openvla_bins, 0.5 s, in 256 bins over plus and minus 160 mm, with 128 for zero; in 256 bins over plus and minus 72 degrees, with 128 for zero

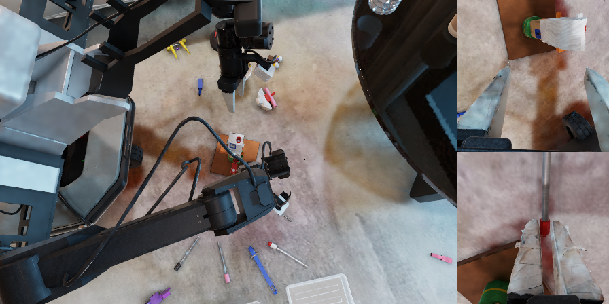R 86 128 952, 17 38 91, -62 76 -20, 9. L 21 -141 829, 12 72 68, -33 68 -65, 69. Camera 987, 0 -33 -94

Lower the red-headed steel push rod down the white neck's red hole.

110 62 64 181 131 169 0 106 130 87 129 181 159 176
